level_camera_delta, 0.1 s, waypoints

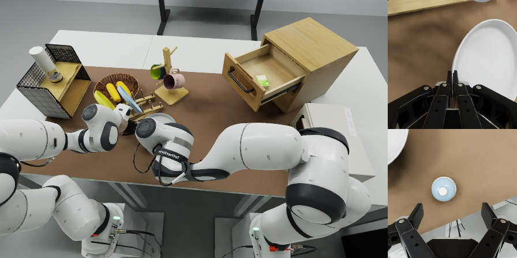R -103 863 402, 11 98 18, 88 -1 -48, 88. L -271 916 582, 33 88 34, 86 -43 28, 4. Camera 998, 0 84 54, 100 0 0

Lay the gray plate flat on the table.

R481517498499502502500 L502519499504507494496
